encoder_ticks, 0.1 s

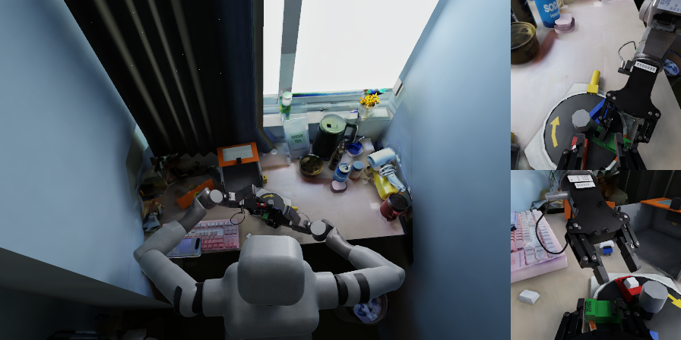R joints 15 49 -56 -96 34 -9 18, 388 -24 35, 42 86 -28, 90 -44 0, 41. L joints -50 42 70 -90 -36 15 -46, 417 -7 81, 2 -83 -56, -100 -2 -1, 39. Camera -105 27 1335, 50 -1 -87, -5 -100 -2
2224,2605,1405,961,2436,1941,2258,41,1483,2530,2846,1027,1643,2218,1527,39

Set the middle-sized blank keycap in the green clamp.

2224,2605,1405,961,2436,1941,2258,30,1399,2561,2896,1008,1728,2195,1364,41
